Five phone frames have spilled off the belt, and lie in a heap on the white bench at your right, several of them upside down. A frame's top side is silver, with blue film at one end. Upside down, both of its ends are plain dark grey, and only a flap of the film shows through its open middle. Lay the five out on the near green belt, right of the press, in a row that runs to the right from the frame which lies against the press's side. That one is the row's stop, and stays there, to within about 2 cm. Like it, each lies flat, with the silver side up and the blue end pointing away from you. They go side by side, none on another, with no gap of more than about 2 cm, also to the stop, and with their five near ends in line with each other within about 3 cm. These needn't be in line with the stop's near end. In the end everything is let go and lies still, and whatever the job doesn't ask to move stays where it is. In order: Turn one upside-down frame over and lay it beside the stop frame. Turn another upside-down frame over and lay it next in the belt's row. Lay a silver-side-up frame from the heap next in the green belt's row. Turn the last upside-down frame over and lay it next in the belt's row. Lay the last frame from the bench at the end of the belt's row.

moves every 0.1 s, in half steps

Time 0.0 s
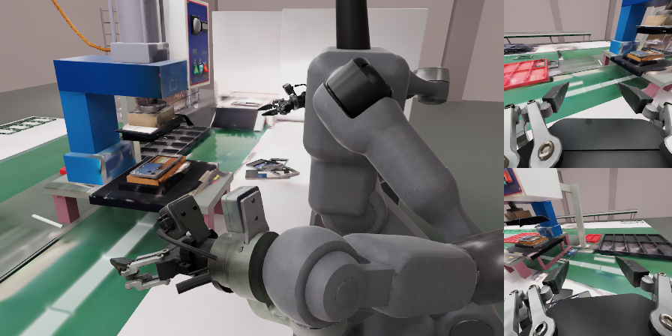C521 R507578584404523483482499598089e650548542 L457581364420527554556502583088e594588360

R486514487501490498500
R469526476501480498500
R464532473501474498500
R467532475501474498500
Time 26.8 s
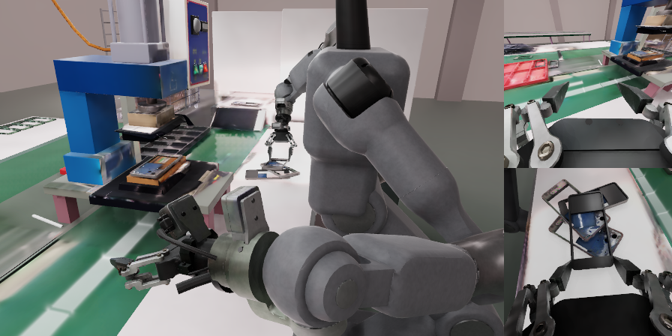C521 R530630584491581442404507526077e590505591 L457581364420527554556502583088e594588360

R500500500500500500493
R500500500500500500493
R500486500500500500493
R500472500
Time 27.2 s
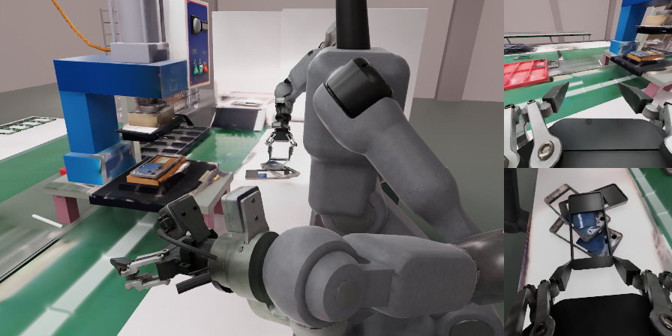C521 R530628584491581442404508526077e591503591 L457581364420527554556502583088e594588360

R500432500
R498398499
R498430506e525464478
R498478504e518496493
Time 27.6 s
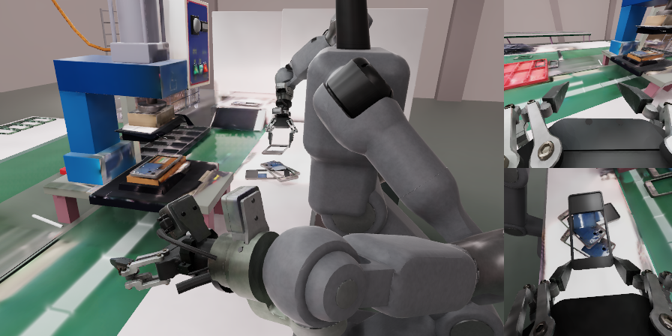C521 R530615584491581442404507526077e593495587 L457581364420527554556502583088e594588360

hold
hold
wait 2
R486492496512490507509
R469484495524480515500
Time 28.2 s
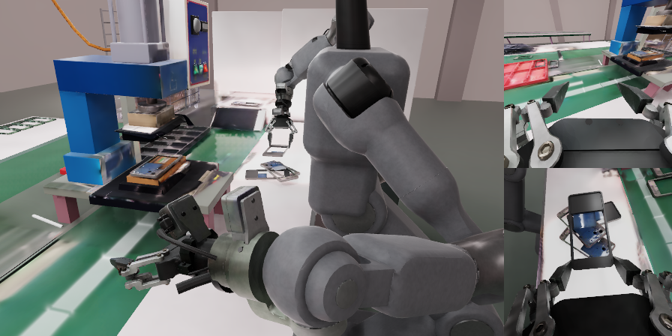C521 R529615584491584446402503521077e595495586 L457581364420527554556502583088e594588360

R448470490526476520500
R439468489524476519500e528498490
R431468488524476519500e527508494
R424466484525476522500
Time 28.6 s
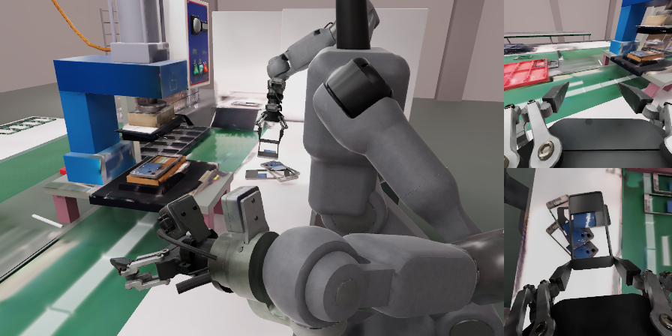C521 R517610583488592462401488504077e599494584 L457581364420527554556502583088e594588360

R425466483526476520500
R428466484526476520500
R426466485526476520500
R427470482524476519500
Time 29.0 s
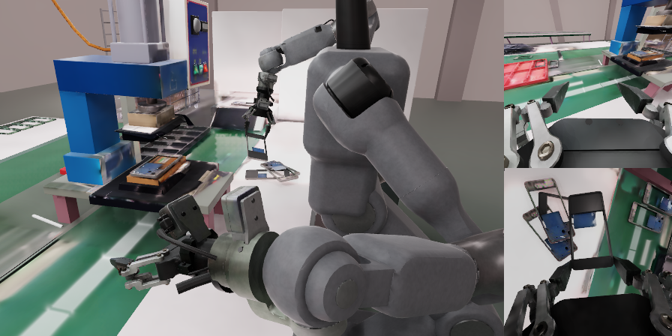C521 R503604582480596478404477483077e600495584 L457581364420527554556502583088e594588360

R427470482524474519500
R429470482524476519500
R427472482524476519500
R427474482524476519500
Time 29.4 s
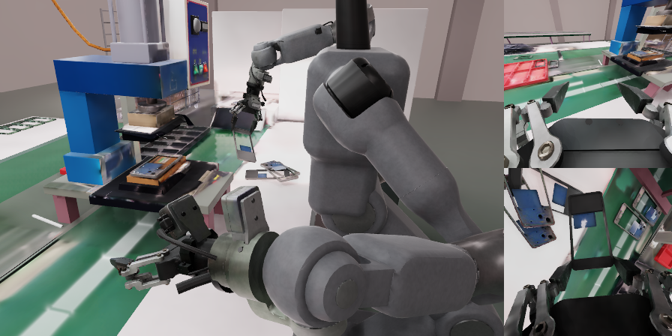C521 R489599580471595493412470462077e598500587 L457581364420527554556502583088e594588360

R428476480524476519500
R430476481525474517500
R431478479525474517500
R430478481524476519500
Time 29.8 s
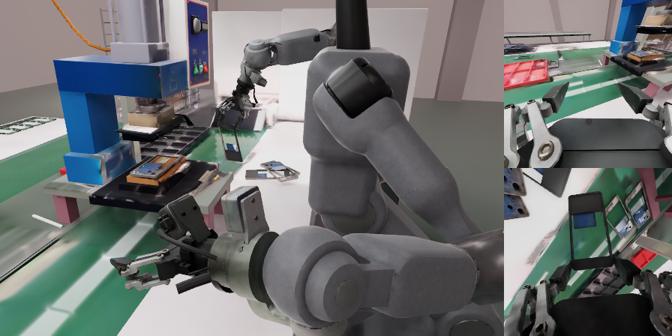C521 R475594579459591506425469441077e594510592 L457581364420527554556502583088e594588360

R431480479523476518500
R433482480523476517500
R431484479523476517500
R430484476523476518500
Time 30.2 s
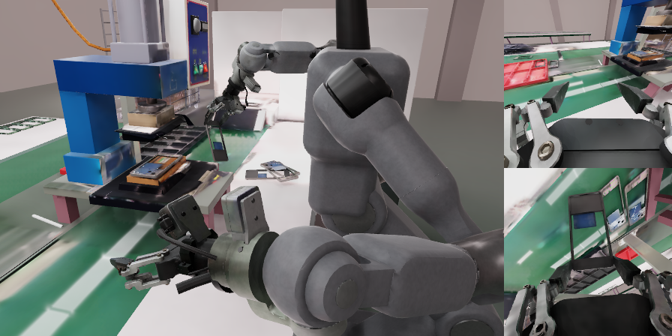C521 R461591578446583515440476424077e587530596 L457581364420527554556502583088e594588360

R429486473520476520500
R430488476521476518500e459602493
R436492481523476517500
R439494480523476518500
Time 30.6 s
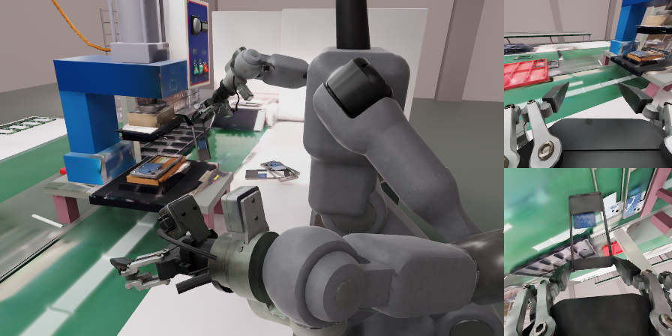C521 R447588575433571519457484411077e580550595 L457581364420527554556502583088e594588360

R448498484523476517500
R456502485524476515500
R464506487524476515500e507482505
R470508489524476515500e510470507
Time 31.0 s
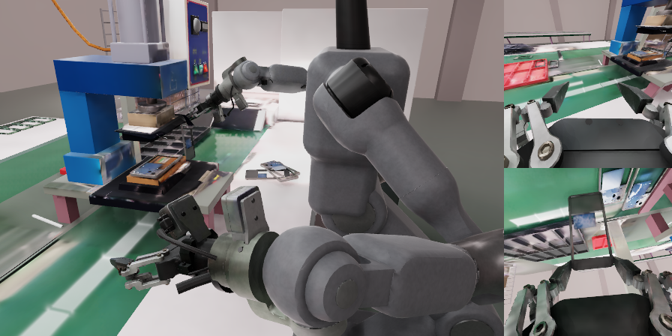C521 R437586572420557518476497403077e580552594 L457581364420527554556502583088e594588360

R475516502519488521500
R474524509511498531500
R485544504507500529500
R492554503504500526500
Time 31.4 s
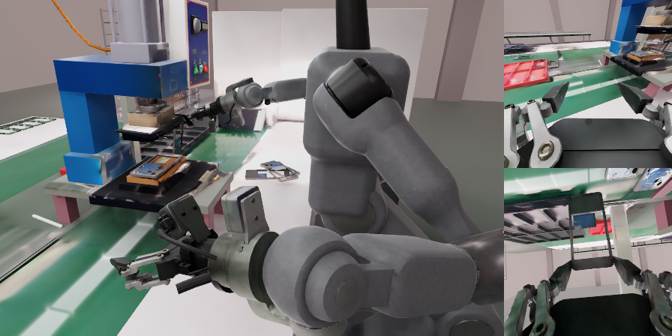C521 R430587573408535520479501402077e583552594 L457581364420527554556502583088e594588360

R497556501502500516500
R500552504501502507500
R506532501500500500500
R514524497498500495500
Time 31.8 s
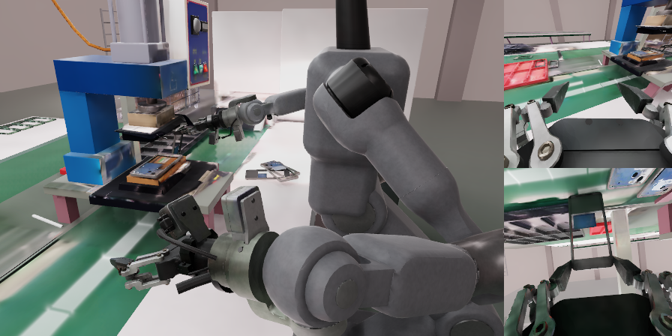C521 R431595573407530520479500402077e584555593 L457581364420527554556502583088e594588360

R529514497498500490500
R542514494497500486500
R557522490498500480500
R565530487498500475500
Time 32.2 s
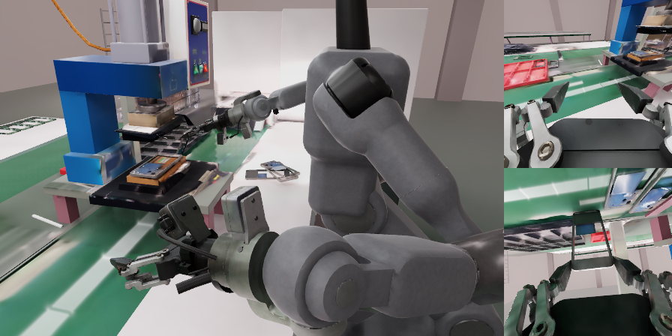C521 R440599571411541520478499402077e586545595 L457581364420527554556502583088e594588360

R549522488499498482500
R545528491499498482500
R552542490495500476500
R541532491498500480500
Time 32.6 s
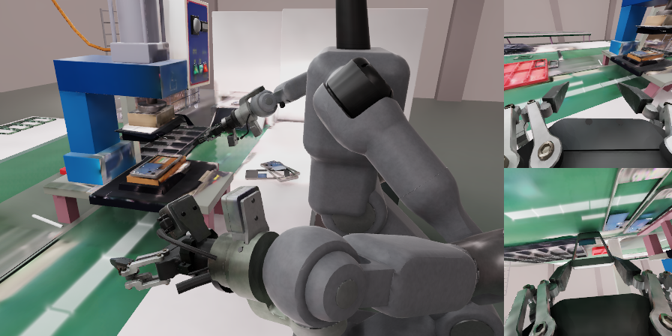C521 R449605569418554518478500402077e587534596 L457581364420527554556502583088e594588360

R535536494497500481500
R541552491495500476500
R533542495497498481500
R526544496497500481500
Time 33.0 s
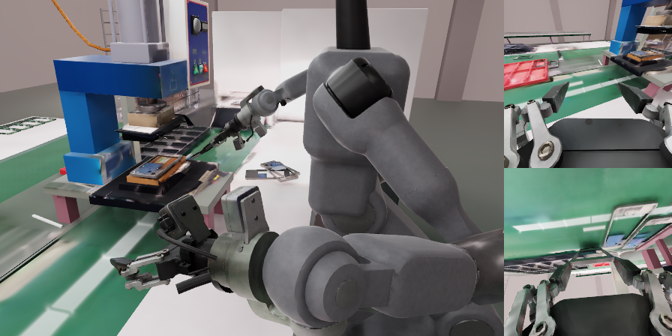C521 R456614567426565516479500402077e587533596 L457581364420527554556502583088e594588360

R529562497495500476500
R516542498496500485500
R508538501497502486500
R512554498495502481500
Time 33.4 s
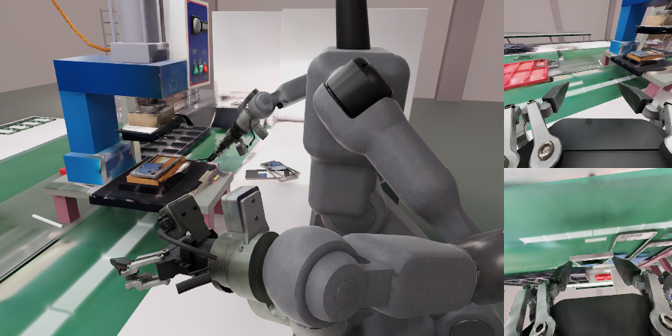C521 R461624567436575515479501402077e587541595 L457581364420527554556502583088e594588360

R505554498495502482500e488558493
R501546503496500485500
R498524504497500492514
R498508504499502497505
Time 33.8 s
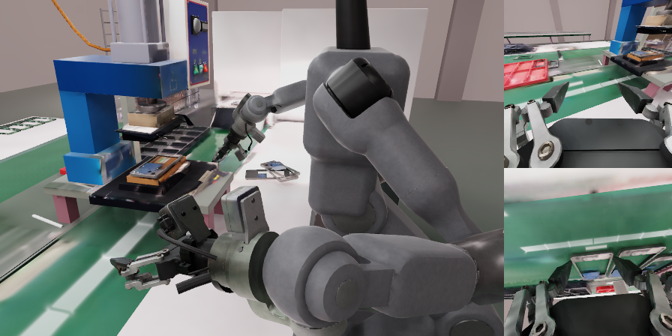C521 R461631567442581513479501402081e585549594 L457581364420527554556502583088e594588360

hold
hold
hold
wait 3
R500486500
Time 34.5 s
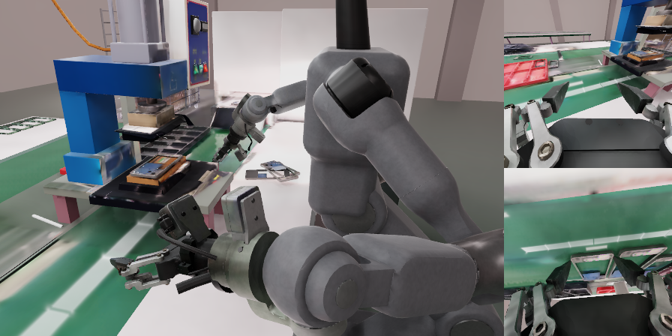C521 R461632566443581513478500402082e585548595 L457581364420527554556502583088e594588360

R500470500
R507444499501498503505
R519430497501498503505
R550426489
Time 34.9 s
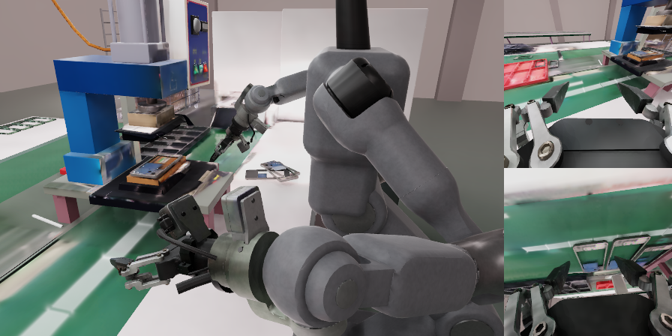C521 R465621566442581512478499402086e586537595 L457581364420527554556502583088e594588360

R574428484
R557460490505498498500
R526490500506498496500
R505502498
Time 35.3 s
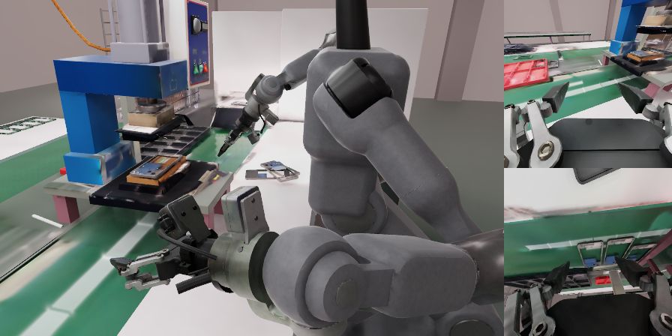C521 R473614564443581513478500402087e588514594 L457581364420527554556502583088e594588360

hold
hold
hold
R532498496498506490500
R561496496495512481500
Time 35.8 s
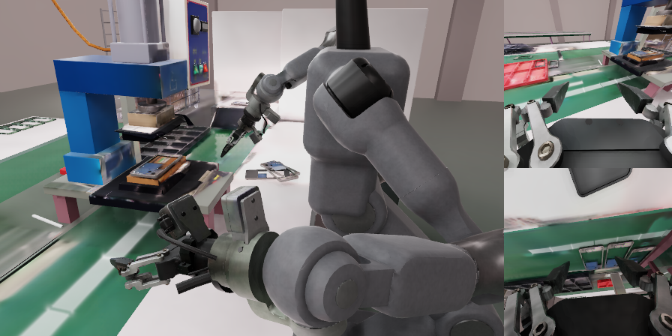C521 R478615563448584513475500403087e589512593 L457581364420527554556502583088e594588360

R542492499500506489500
R541492500500506489500
R563498497496512483500
R552494501499510487500
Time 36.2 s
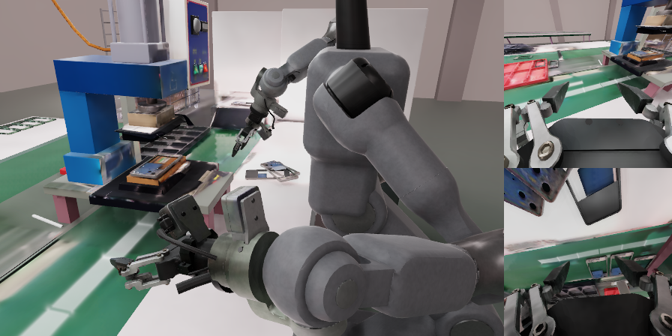C521 R488614563458589515468501405087e590503591 L457581364420527554556502583088e594588360

R553496499497510486500
R564498499495514481500
R563500501496516479500
R555500500495516481500
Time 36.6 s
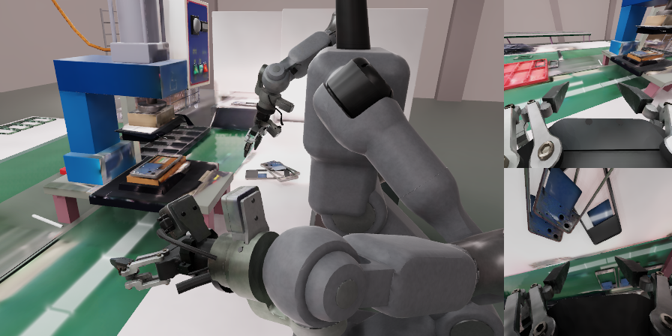C521 R501614562473595515458502409087e591497588 L457581364420527554556502583088e594588360

R546500498493516482500e493476491
R544502499493518482500e490478493
R537502505495520482500
R533504504495520482500
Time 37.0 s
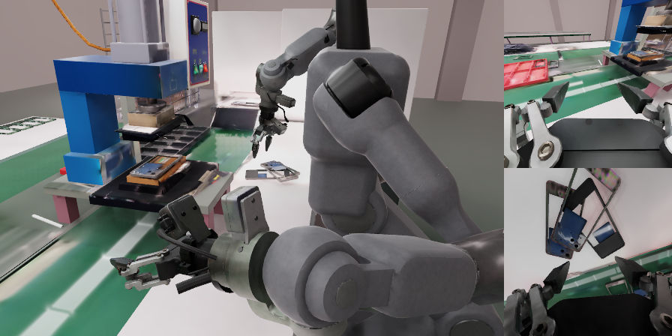C521 R511615561488599512447504416087e590494587 L457581364420527554556502583088e594588360

R526504505495522487500
R523504503494524489500
R523504503496526489500
R518504503497526492500
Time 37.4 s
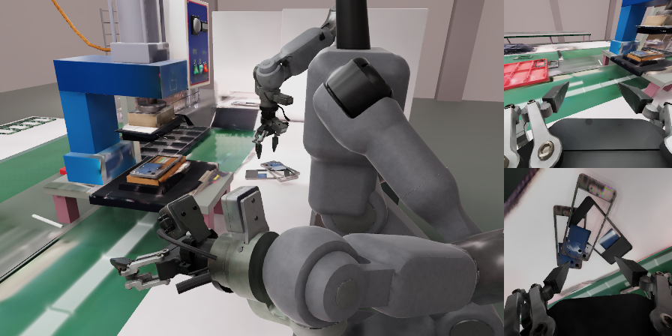C521 R517616561499600509433506426087e588494588 L457581364420527554556502583088e594588360

R520506500500526496500
R519506502503528499500
R524508500506526501500
R523506501510526502500
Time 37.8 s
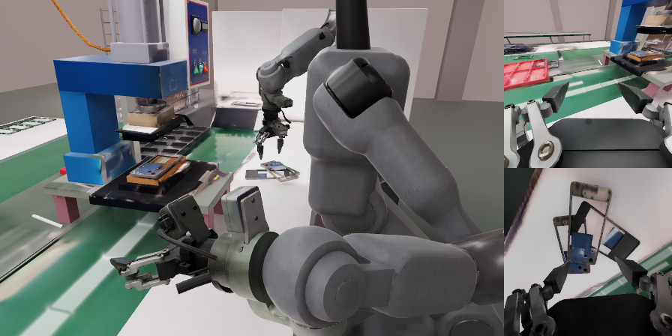C521 R520617561501599512419508442087e588493587 L457581364420527554556502583088e594588360

R523506497510522502500
R519506495509518504500
R519506497507514503500
R512502498504506500500
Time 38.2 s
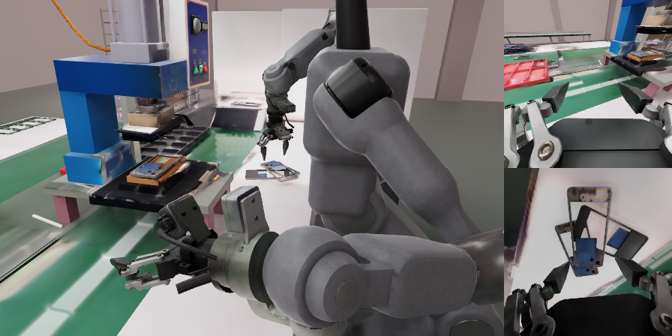C521 R524618561501598518412509453087e588493587 L457581364420527554556502583088e594588360

R509502500506506501500
R507502499507510503500
R513504495507512503500
R510504498507510503500
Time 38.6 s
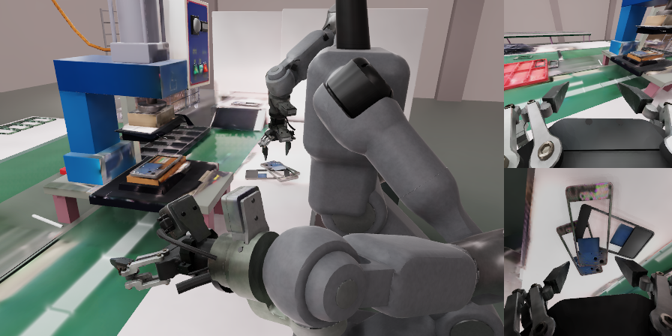C521 R526618561500597523409510460087e587494588 L457581364420527554556502583088e594588360

R507504494
R502502496
hold
hold
R497516501502502505500
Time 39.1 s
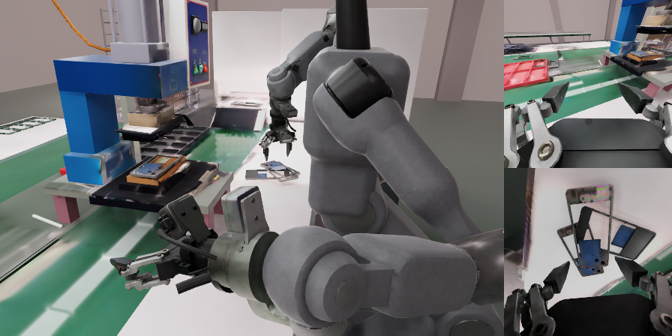C521 R526619561499597525408509461087e586496589 L457581364420527554556502583088e594588360

R496532500506504511500
R505540493502502505500
R510538491
R505534498
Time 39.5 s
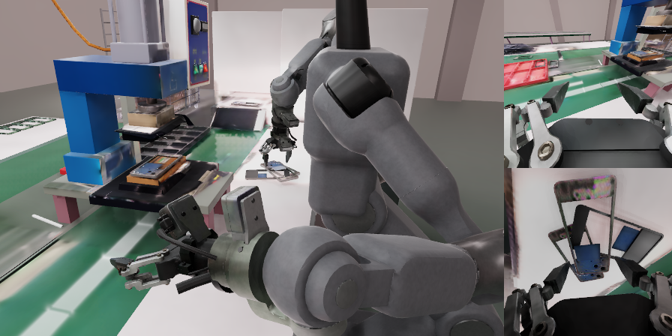C521 R526626561496596527408506462087e584501591 L457581364420527554556502583088e594588360

R503530499
R501518498
R500506500
R499502502500500500493
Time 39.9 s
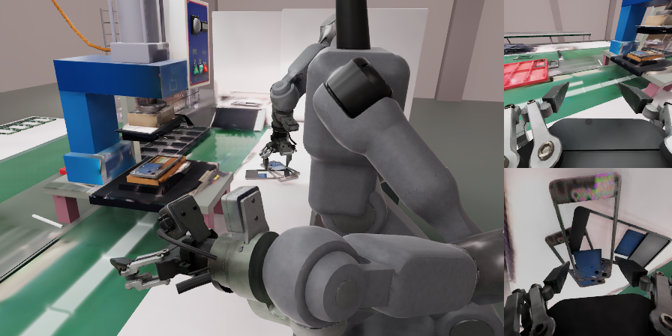C521 R526629560496596526408506462086e583504593 L457581364420527554556502583088e594588360

R499500502500500500493
R499500502500500500486
R499500502500500500486
R499500502500500500487
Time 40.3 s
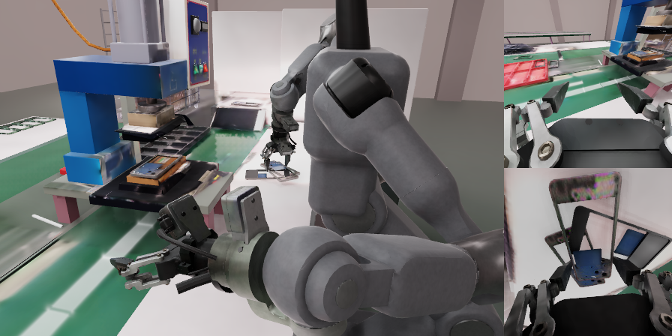C521 R526629561496596526408506462077e583504593 L457581364420527554556502583088e594588360

R499500502500500500490
R499500502500500500493
R499500502500500500493
R500486500
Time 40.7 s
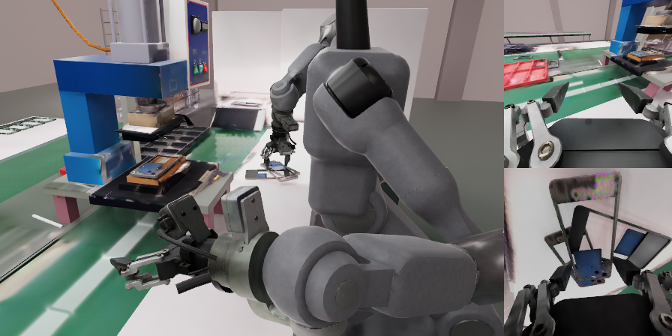C521 R526629561496596526408507462076e583503592 L457581364420527554556502583088e594588360

R500472500
R497446501
R497430501
R494450504
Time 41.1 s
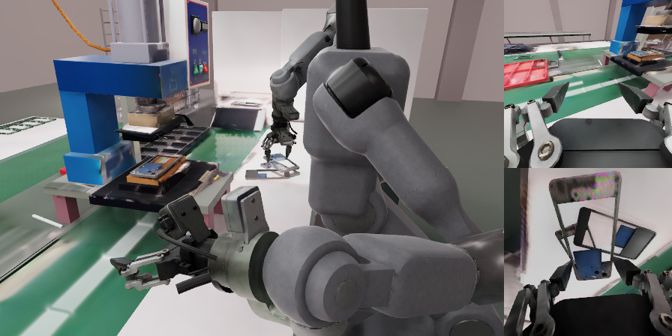C521 R526619561497597526407507463076e586494588 L457581364420527554556502583088e594588360

R494482504
hold
hold
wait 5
R472496510506490507490
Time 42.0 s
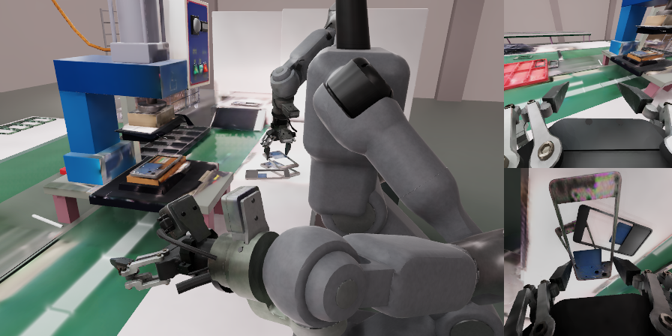C521 R525618562495596527408506461076e587492587 L457581364420527554556502583088e594588360

R443492521513482516490
R460494513508488512490
R462496512504488506490
R441494520506484507490
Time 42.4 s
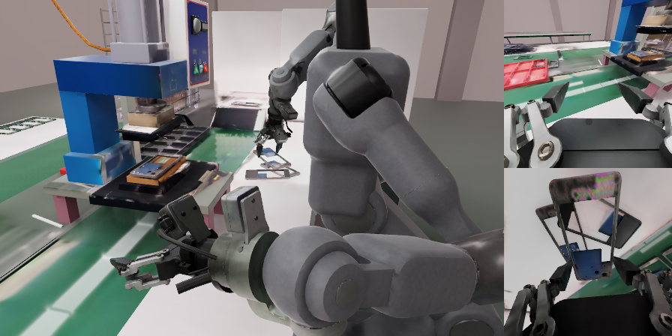C521 R515616565484594532413502451076e585494588 L457581364420527554556502583088e594588360

R426492529507484509490
R458496517504490506490
R458496517505490504490
R442494523505482504490
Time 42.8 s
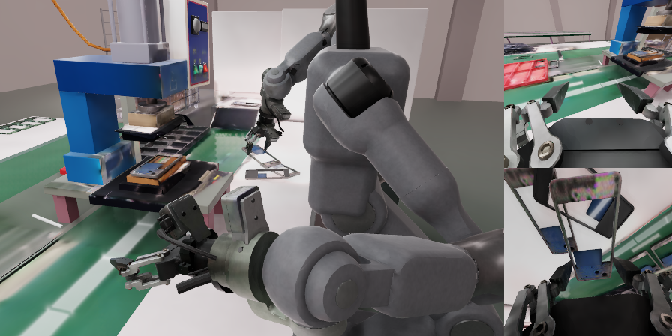C521 R505615569477592533419501442076e583496590 L457581364420527554556502583088e594588360

R428494530505480504490e478506506
R454496521503490503490
R454498520503490503490
R440496524504482502490
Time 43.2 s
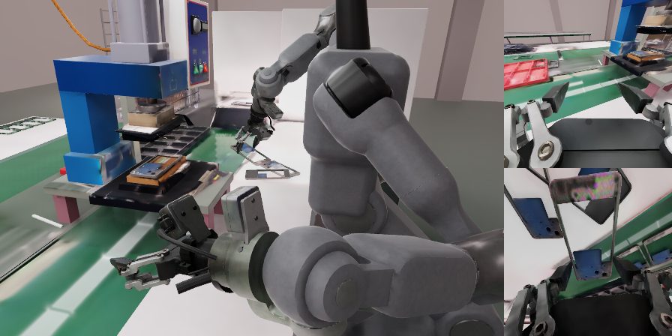C521 R494615573472590532426501433076e580498591 L457581364420527554556502583088e594588360

R428496530504480502490
R454496520501490503490
R456500520500490500490
R440504522501482498490
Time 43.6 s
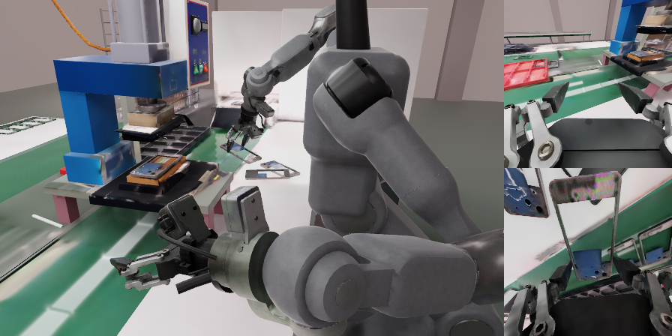C521 R483615577469590529435502424076e576499592 L457581364420527554556502583088e594588360

R427502534502480501490
R457502523502490501490
R458506526501490498490e463486495
R441512525500482496490
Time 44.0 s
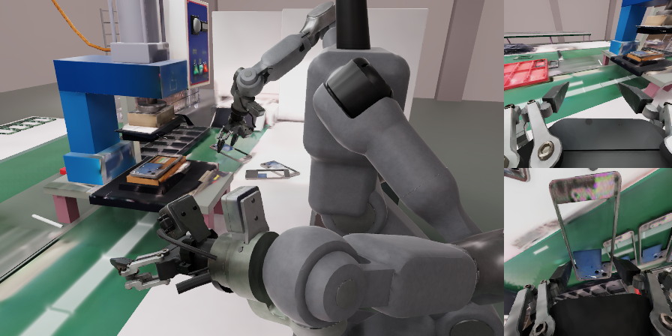C521 R473617581466591525444502417076e569498591 L457581364420527554556502583088e594588360

R429510537502482496490
R455508524501490498490
R456510522500488496490
R442514523499480493490
